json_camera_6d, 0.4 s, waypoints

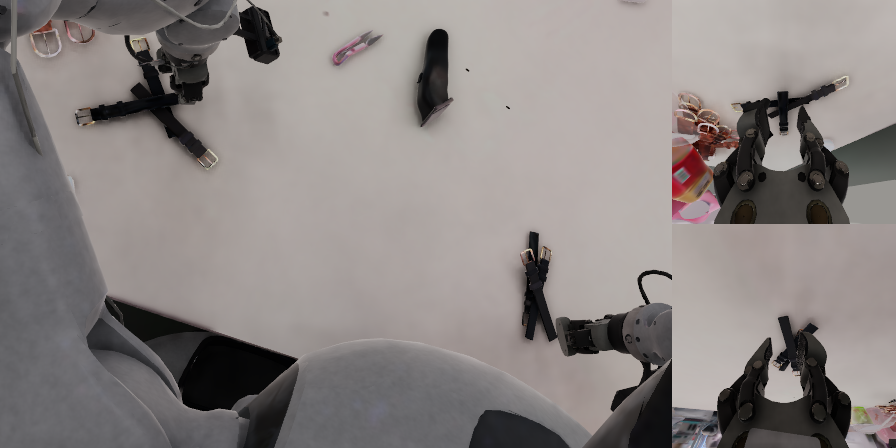R 375 175 954, -29 18 94, -94 14 -31, 35. L -213 -194 839, -27 19 94, 27 96 -11, 35. Camera 885, 28 -18 -94
{"right": {"position": [0.375, 0.175, 0.954], "rotation": [0.183, 0.974, -0.131, -0.940, 0.135, -0.312], "gripper": 0.035}, "left": {"position": [-0.213, -0.194, 0.839], "rotation": [0.923, -0.225, 0.312, 0.270, 0.956, -0.111], "gripper": 0.035}}

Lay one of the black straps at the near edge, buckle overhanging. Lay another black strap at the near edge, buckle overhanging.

{"right": {"position": [0.376, 0.175, 0.954], "rotation": [0.282, 0.954, -0.097, -0.917, 0.239, -0.319], "gripper": 0.034}, "left": {"position": [-0.211, -0.192, 0.849], "rotation": [0.929, -0.202, 0.310, 0.246, 0.963, -0.109], "gripper": 0.034}}
